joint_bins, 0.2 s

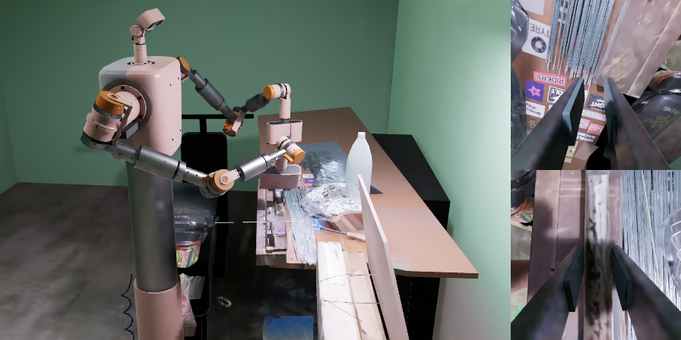R joints 152 -108 -134 -44 54 84 -53, 451 136 74, -6 46 -88, 99 13 0, 24. L joints -124 -62 128 -112 -47 116 15, 459 385 144, 0 -1 -100, -91 -42 0, 17. Camera 556 -1779 884, -9 93 -34, 99 10 0

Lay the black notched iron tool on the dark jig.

128 129 128 128 130 127 126 132 128 128 128 128 128 128 128 53
